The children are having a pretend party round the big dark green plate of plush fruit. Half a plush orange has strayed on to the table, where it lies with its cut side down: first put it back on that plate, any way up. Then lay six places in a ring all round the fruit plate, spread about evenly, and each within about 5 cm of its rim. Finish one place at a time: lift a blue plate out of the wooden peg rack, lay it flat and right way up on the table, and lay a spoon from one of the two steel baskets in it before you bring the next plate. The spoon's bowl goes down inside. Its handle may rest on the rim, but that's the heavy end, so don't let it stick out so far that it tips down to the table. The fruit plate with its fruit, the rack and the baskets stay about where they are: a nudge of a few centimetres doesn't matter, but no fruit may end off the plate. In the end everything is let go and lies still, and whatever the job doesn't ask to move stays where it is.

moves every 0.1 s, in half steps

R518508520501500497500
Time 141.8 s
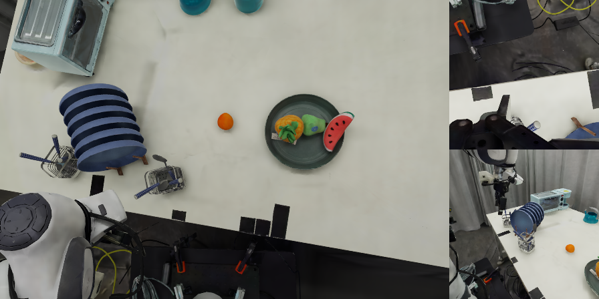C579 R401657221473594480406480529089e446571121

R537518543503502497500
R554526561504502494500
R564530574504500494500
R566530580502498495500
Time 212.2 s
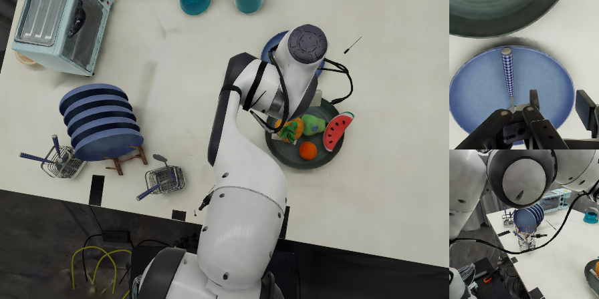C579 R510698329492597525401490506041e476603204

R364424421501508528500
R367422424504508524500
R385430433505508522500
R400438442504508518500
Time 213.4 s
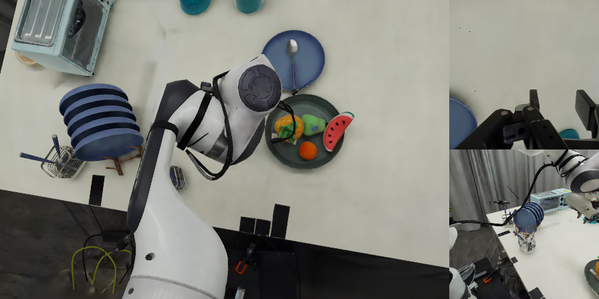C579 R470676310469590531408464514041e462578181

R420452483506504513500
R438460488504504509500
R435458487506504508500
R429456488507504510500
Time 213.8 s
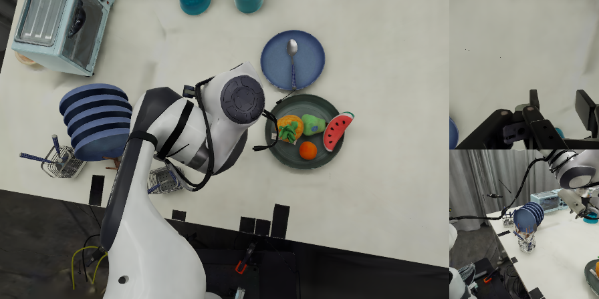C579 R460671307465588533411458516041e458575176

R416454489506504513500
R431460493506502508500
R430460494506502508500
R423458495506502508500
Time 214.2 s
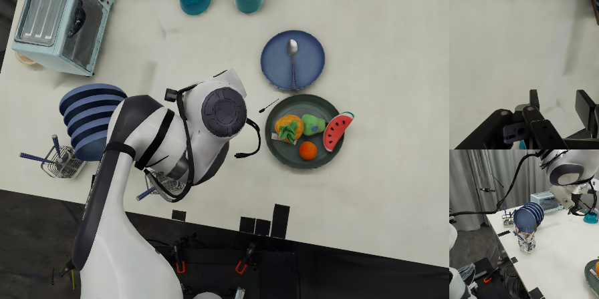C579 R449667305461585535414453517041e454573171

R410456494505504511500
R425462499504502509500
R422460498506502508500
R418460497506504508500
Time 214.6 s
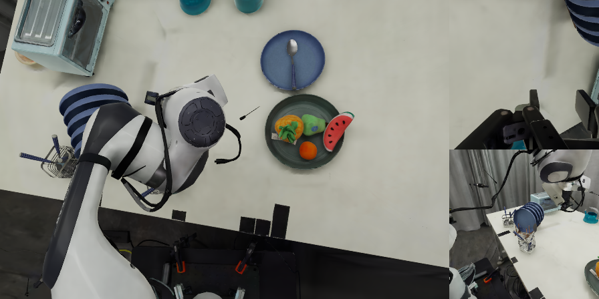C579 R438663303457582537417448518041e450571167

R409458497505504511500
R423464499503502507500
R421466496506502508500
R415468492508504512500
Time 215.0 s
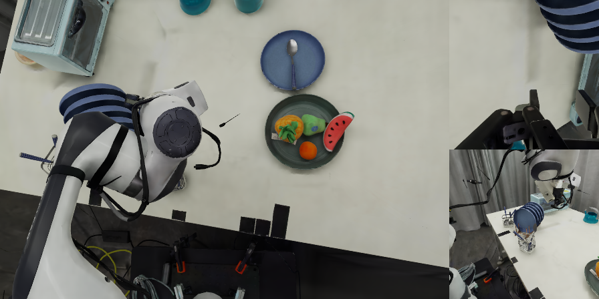C579 R427659301454579539420444519041e446570164

R407468487507504515500
R423472490505502511500
R422476482508504512500
R420480477508506518500
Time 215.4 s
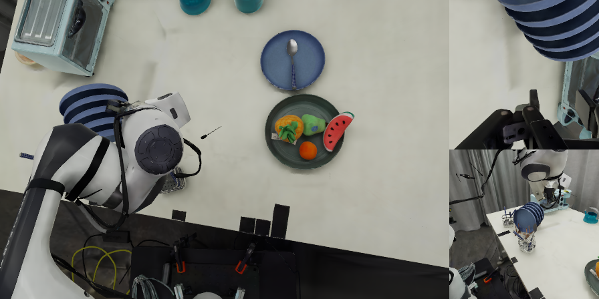C579 R416657298449575542425437522041e442569159

R411484468509506520500
R429486473508502514500
R432490465511502515500
R431494459513502518500
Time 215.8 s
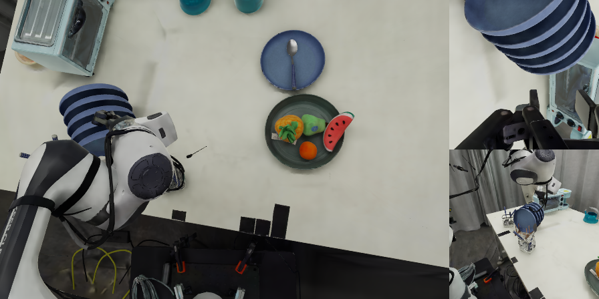C579 R406657292443568546434429524041e439568154

R424500448514504522500
R438500460512502517500
R442504454512502517500
R442508449513504520500
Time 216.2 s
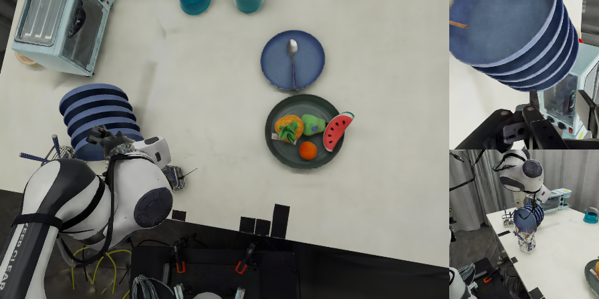C579 R399660284438559551444421525041e436568148

R438514440515506524500
R450508452513502518500
R454508451512502517500e499500468
R454504455513500518500
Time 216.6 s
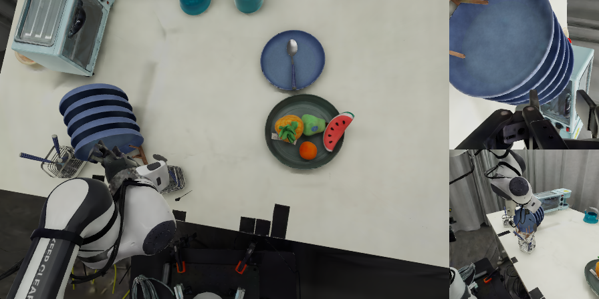C579 R394665275436551557455415525041e435568142

R454502455513500520500
R456502461513498518500
R462496469512498517500
R463488477513496514500
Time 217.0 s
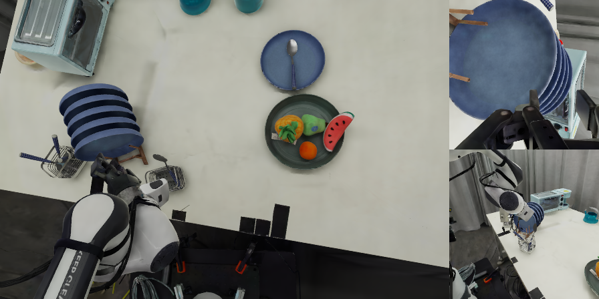C579 R391670268434544561463410525041e435569139

R465484485512496512500
R465482490511494510500
R465482491510494509500
R466482493510494509500
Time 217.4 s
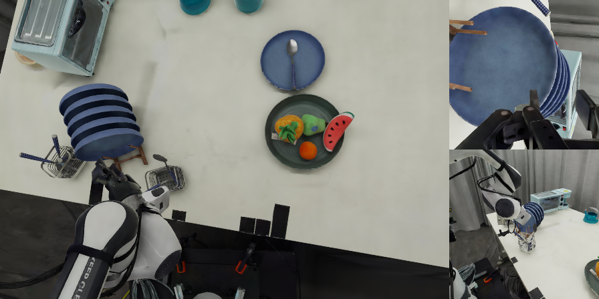C579 R390671265433540562468409524041e435569137

R466482493510496509500
R464482494512496508500
R466480498511494506500
R468478501510492502500
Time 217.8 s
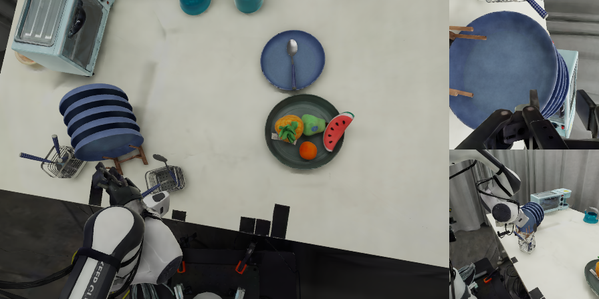C579 R389672263433538564471407524041e434569137

R470476507510492502500
R469474509510492502500
R469476509508492503500
R471476509507492501500
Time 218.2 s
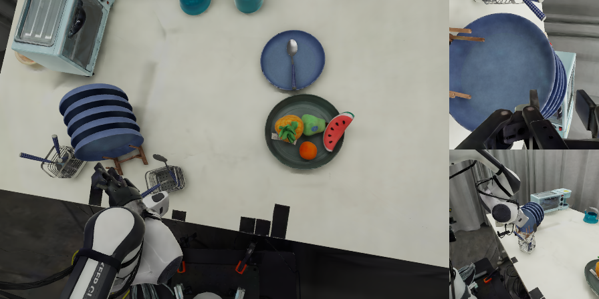C579 R388671262432536563471407522041e434569136

R475480509507494501500
R481484511504496500500
R487490510
R493496508
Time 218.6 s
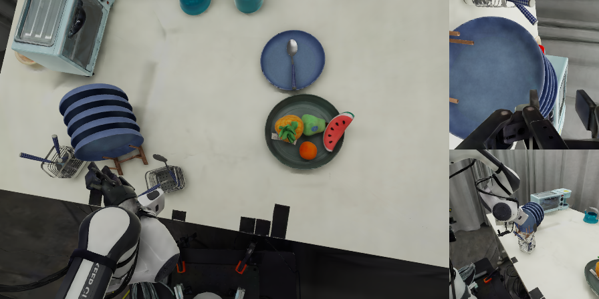C579 R385669263430534563471406519041e434569136

R498502505
R501506502
R503508501
R503508501
R503508501
R503506503
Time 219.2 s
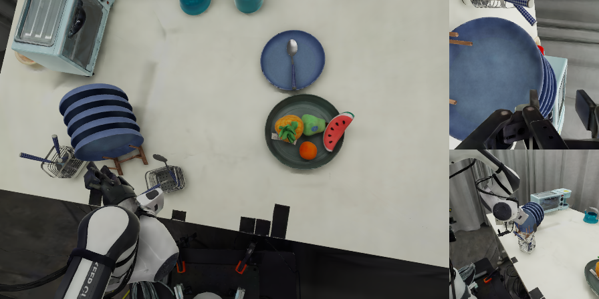C579 R385669263430534563471406519041e434569136

R503504503
R502502504
R502500504
R502500504
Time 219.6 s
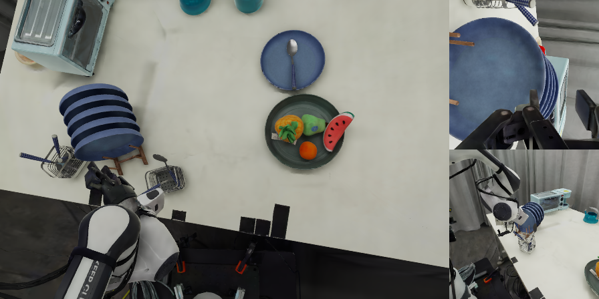C579 R385669263430535563471406519041e434569137

hold
hold
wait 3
R484508514
R469516529
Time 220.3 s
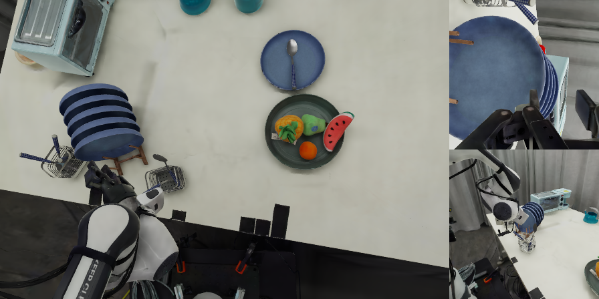C579 R384669264430535563471406519041e435569139

R451526546
R441534559
R446536559
R451536557498498501500
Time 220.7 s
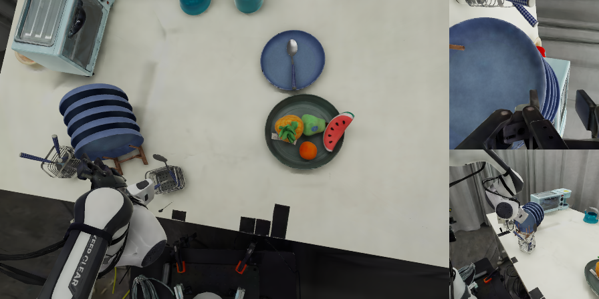C579 R376672270430534563471406519041e436569149

R457532552
R463528545
R467522539
R473518532
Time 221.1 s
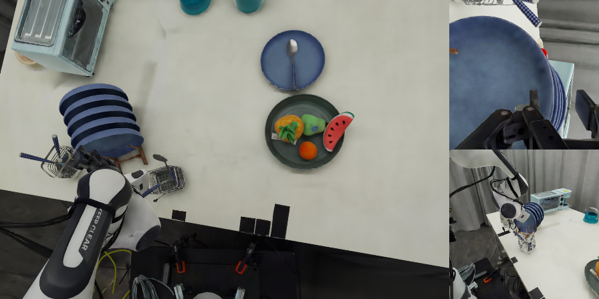C579 R371676276430535562471406519041e438570161

R478512525
R482510519
R483508516
R484508514
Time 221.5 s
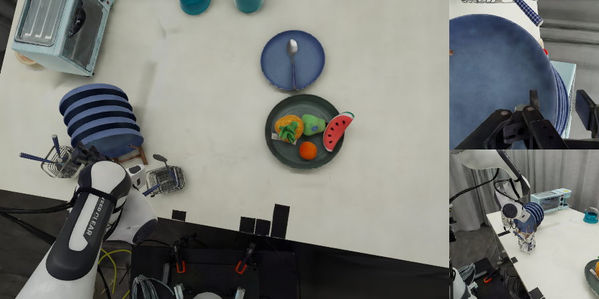C579 R368678279430534562471406519041e439571166

R484508514
R485506511
R490504507499498498480
R493502503501498497480
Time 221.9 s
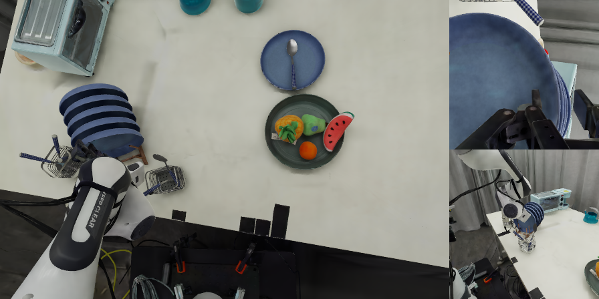C579 R367679281430535562471406520032e439572169

R494500501501498497483
R496500500502498499494
R497500497
R497500497
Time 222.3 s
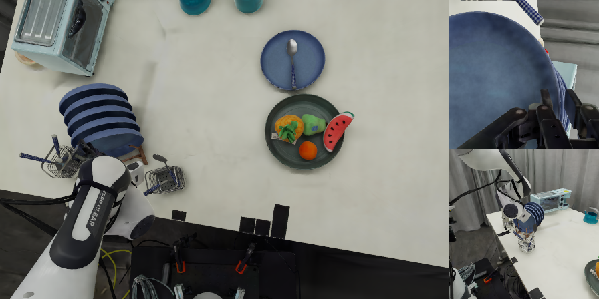C579 R367679281430535562471406519020e439572169

R497500497
hold
hold
hold
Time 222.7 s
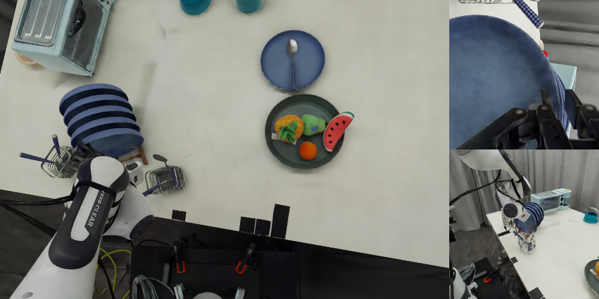C579 R366679281429535562471406519020e439572169

hold
R503500501500500500480
R502500499500500500480
R500500500500500500484
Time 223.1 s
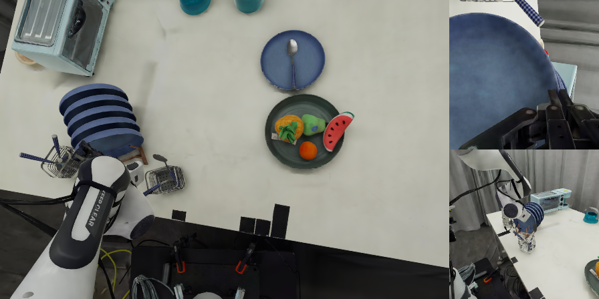C579 R367679281430535562470406519005e439572169

R499500498500500500494
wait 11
R501470493503500501496
R503440488506500504496
R503400488506500504496
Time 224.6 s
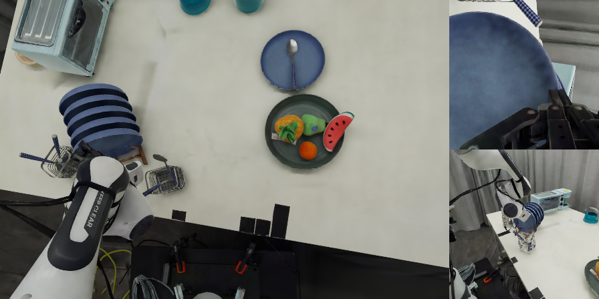C579 R366677281429534562471406518004e439571167

R506366489505500502496
R512338482
R516326473
R555344480504492489496
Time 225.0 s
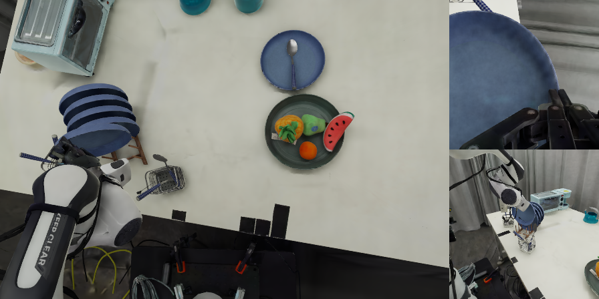C579 R366657280428532561471406516004e436569153

R593370487504484480496
R589420493503488483496
R564460491500494491496
R528492485
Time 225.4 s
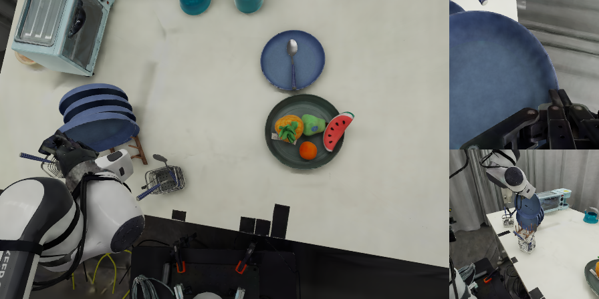C579 R376644281428536559463408511004e436568141

R508506483497496499496
R505502487
R504498489
R506494493
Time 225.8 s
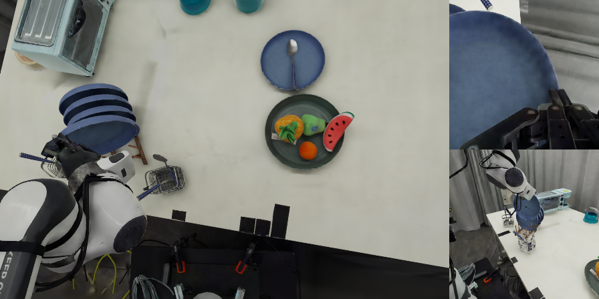C579 R376645280427537558462408512004e436568140

R507492497
R505494498
R504496498
hold
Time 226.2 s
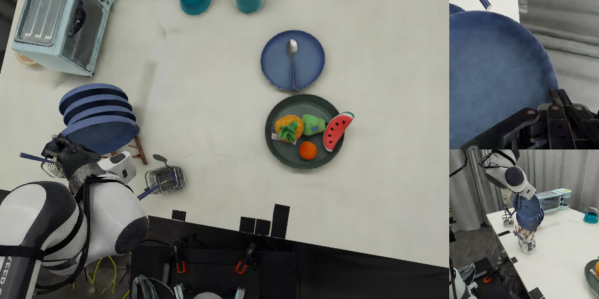C579 R377644279427537558463408512004e435568139

hold
hold
hold
hold
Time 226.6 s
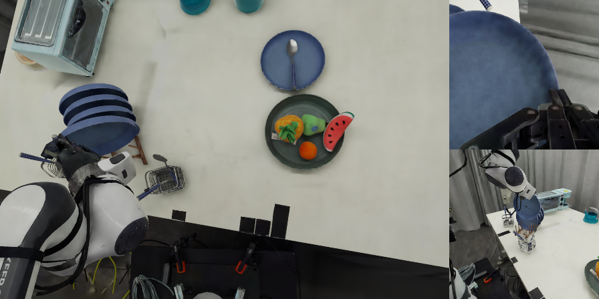C579 R377644279427537558462408512004e435568139

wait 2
R528494509499492494496
R556488517501486487496
R582480527503480481496
R572476529504484485496
